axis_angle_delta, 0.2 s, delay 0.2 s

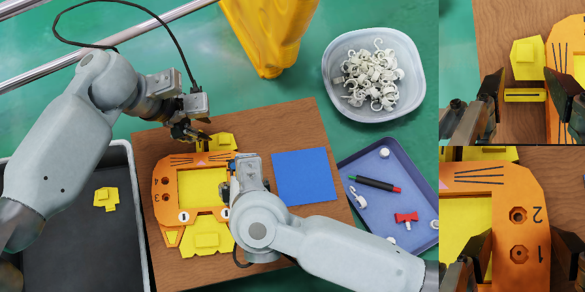R 400 -49 170, 47 -5 -88, -11 -99 0, 55. L 514 -1 218, -6 -54 -84, -99 13 -1, 38. Camera 114 61 1193, 35 -8 -94, -21 -98 0

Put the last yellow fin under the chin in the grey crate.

right position: 0.0 0.0 0.0; gripper: 4.0
left position: -0.7 -2.3 -3.4; rotation: 0.01 1.00 -0.02 0.1; gripper: 3.9
